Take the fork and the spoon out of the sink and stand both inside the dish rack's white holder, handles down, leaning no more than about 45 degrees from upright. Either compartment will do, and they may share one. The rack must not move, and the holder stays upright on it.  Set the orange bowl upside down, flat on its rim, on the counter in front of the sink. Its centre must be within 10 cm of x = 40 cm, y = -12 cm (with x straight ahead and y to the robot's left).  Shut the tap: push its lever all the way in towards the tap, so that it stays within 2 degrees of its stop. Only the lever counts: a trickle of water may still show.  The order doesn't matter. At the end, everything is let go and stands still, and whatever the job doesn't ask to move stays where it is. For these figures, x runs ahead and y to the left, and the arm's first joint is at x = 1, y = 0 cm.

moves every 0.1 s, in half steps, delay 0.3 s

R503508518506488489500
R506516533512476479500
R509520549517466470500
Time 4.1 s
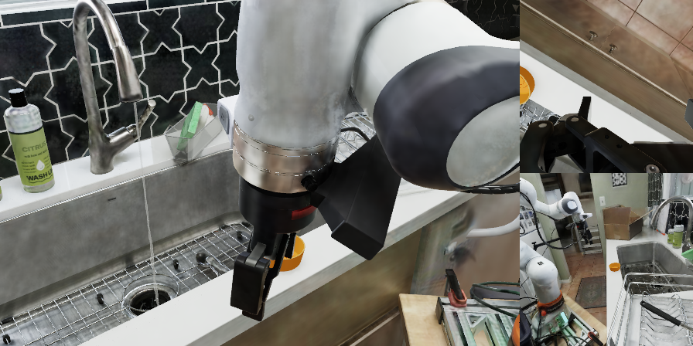C528 R505594355494598520462516409088e626506358

R509520556519462464500
R508514558520460462500
R506512556520460462500
R504510555521460461500
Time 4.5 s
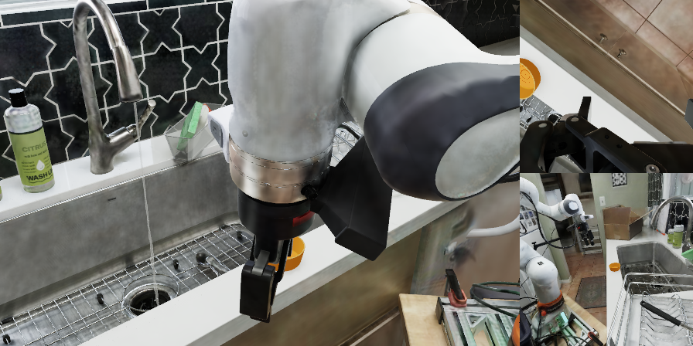C528 R506597358500597525474524406088e623506359

R504508555521460461500
R504506552521458461500
R505506551521458461500
R505506548521458461500
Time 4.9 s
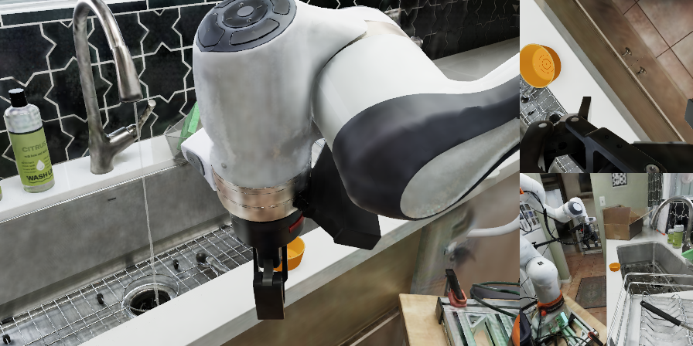C528 R508600366510593535499536407088e615504360

R506506546521458461500
R505504545523458462500
R505504545523460462500
R506502543523460462500
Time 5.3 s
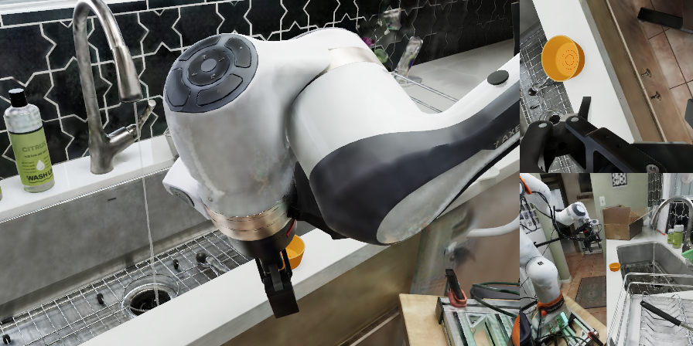C528 R509603373518586547525543413088e608503361

R506502543523460462500
R506502543523458462500
R509504543523458462500
R512506543523458462500
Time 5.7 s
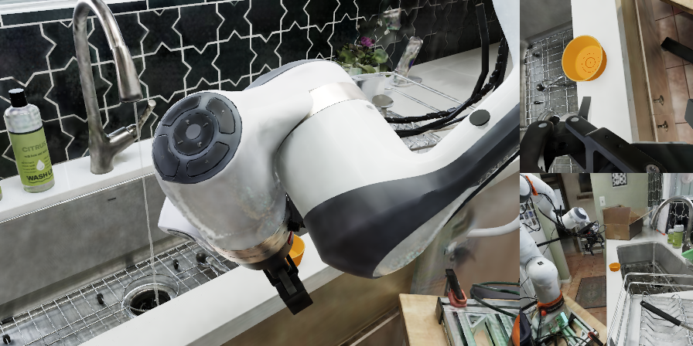C528 R510605380521577560549544425088e603503361

R513506544523458462500
R513506544523458462500
R514504543525458463500
R514504543525458463500
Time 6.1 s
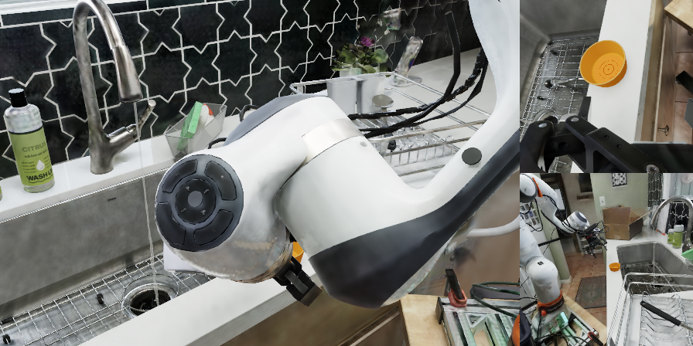C528 R510607386520567571571540442088e599503361

R514504540525458463500
R513506538525458463500
R511506537523458465500
R509502528517468475500
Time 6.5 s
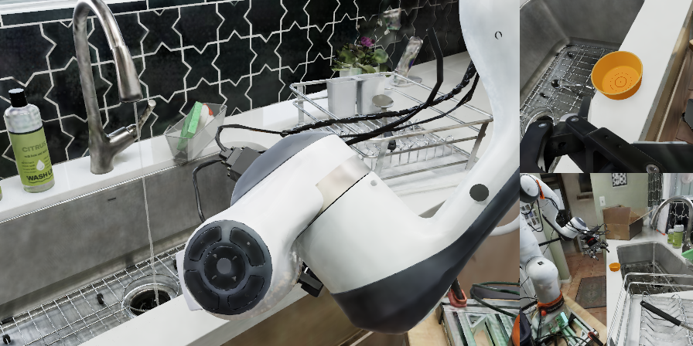C528 R511609392515556582587531462088e596504361

R507504523516470477500
R502504520513470477500
R501506518512470479500
R500504513508478486500
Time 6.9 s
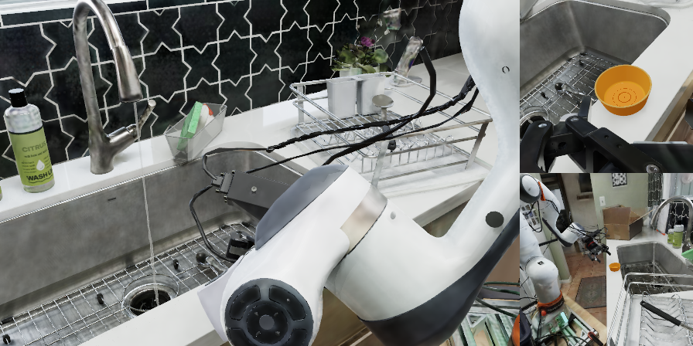C528 R512611397509545589596519481088e596504361

R501506511508480486500
R500506510510478485500
R498510512509474482500
R498512512508476483500
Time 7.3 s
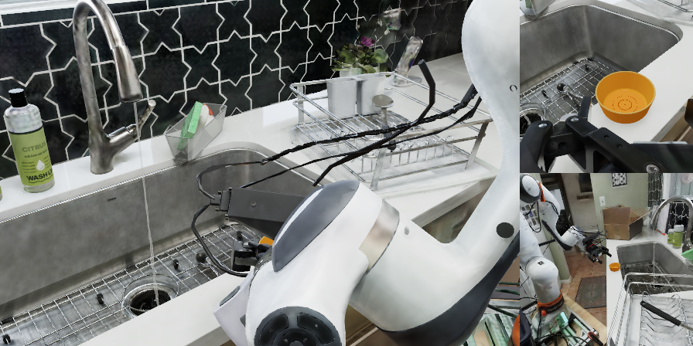C528 R513612399503539592599510493088e596504361

R499508507506482489500
R499502504503488493500
R497500500503492497500
R496498499501492498500
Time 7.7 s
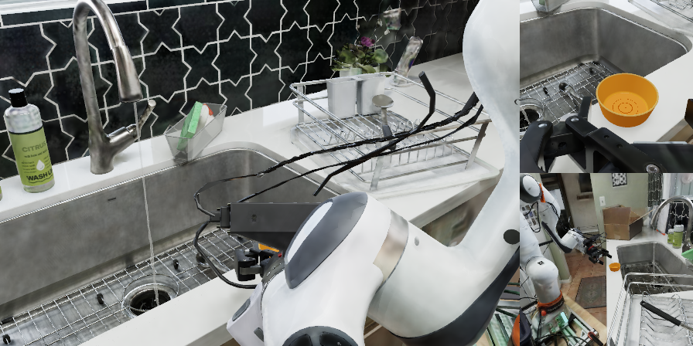C528 R513614401497535593600502502088e596504361

R496498499501494498500
R497498500501494498500
hold
hold
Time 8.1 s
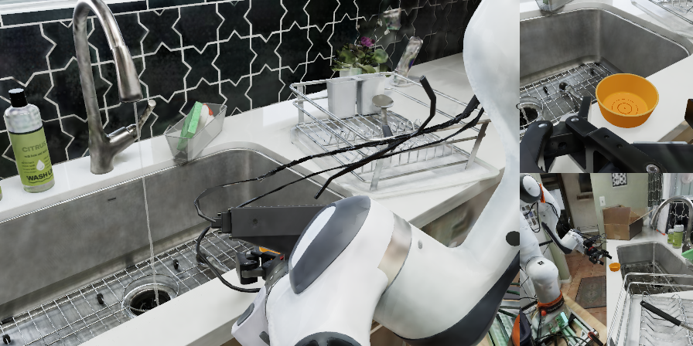C528 R513614402496535594600500504088e595504361

hold
R501496498
R501494498
R500494500
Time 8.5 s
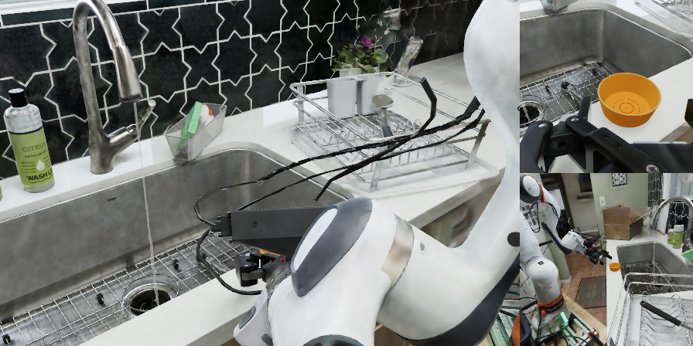C528 R512614402494534594600499506088e596504361

R502494501
R502496501
hold
hold
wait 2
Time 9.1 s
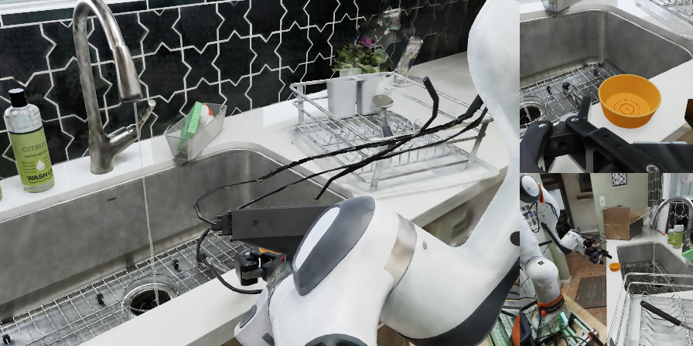C528 R512614401494534594600499507088e596504361

hold
R498514519
R495526537
R495526537
R495532547
R494536546
R492540545
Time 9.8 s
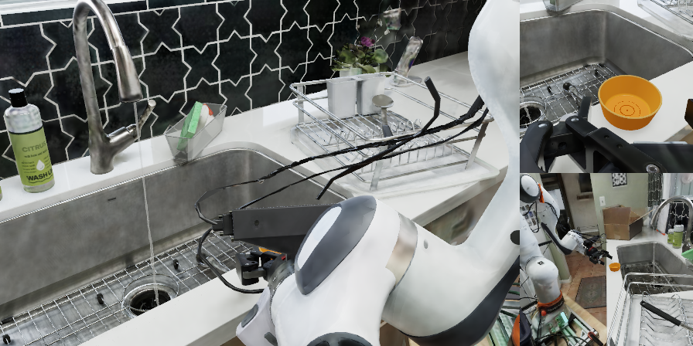C528 R512614403493534594600499508088e596504361

R492534535
R493534531
R493530528
R493528528
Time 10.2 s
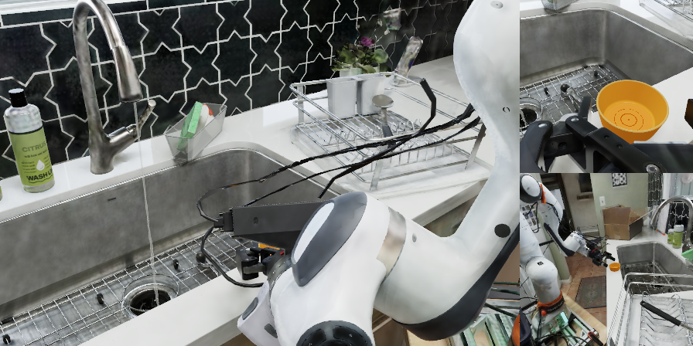C528 R512617409493534594600498508088e595504362

R493528528
R494526523
R494526523
R494526523
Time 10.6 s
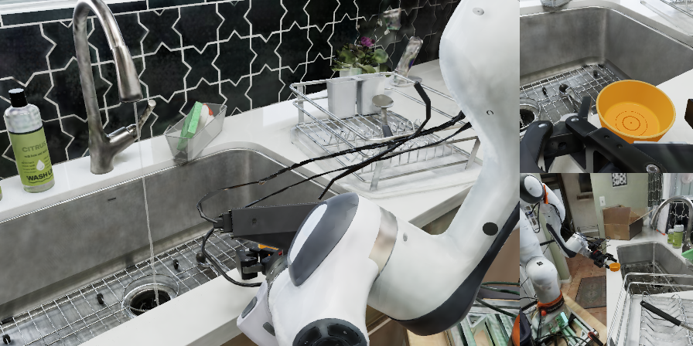C528 R512619411493534594600498508088e592504363

R494524523
R494522521
R495520516
R494518513
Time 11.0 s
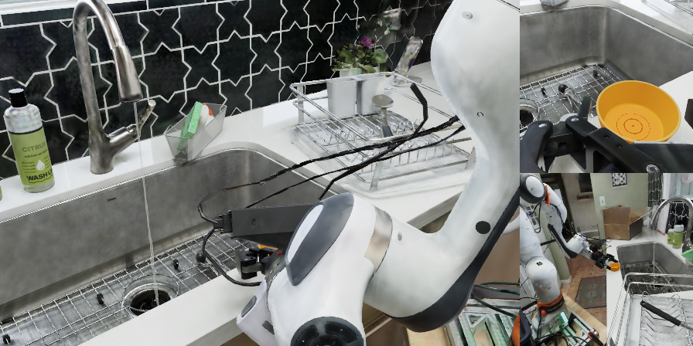C528 R512620413493534594600498508088e591504364

R494516511
R494516511499504504500
R494514511
R494510508
